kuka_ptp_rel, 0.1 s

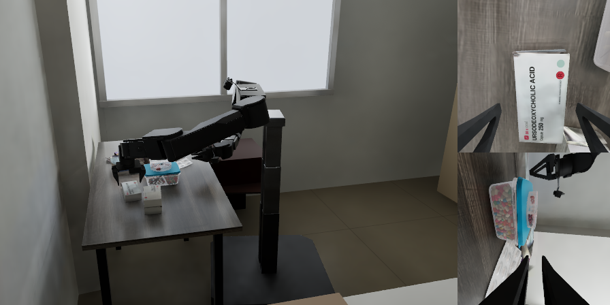R joints -10 36 77 -129 69 10 67, 378 -59 103, 97 24 -8, 7 6 100, 16. L joints 75 -28 -90 61 71 -37 -63, 661 151 65, 7 -17 -98, -95 -31 -1, 93. Torso joints 100. Base. Camera 292 1880 829, -4 -94 -34, -100 5 0

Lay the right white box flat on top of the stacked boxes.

R: GRIP(16.7)
L: PTP_REL {A1 -0.31, A2 0.33, A3 -0.05, A4 -0.56, A5 -0.46, A6 -0.18, A7 0.65}
L: GRIP(93.9)
